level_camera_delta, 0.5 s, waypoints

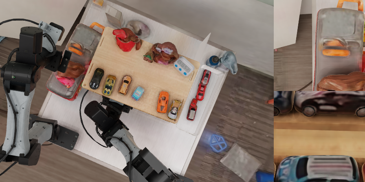R -50 1499 109, 29 48 83, 95 -2 -33, 71. L -256 1254 206, 19 89 42, 92 -1 -39, 97. Camera 1567, 0 100 6, 100 0 0

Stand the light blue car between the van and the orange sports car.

R502500500500500500507 L500500500500500500501
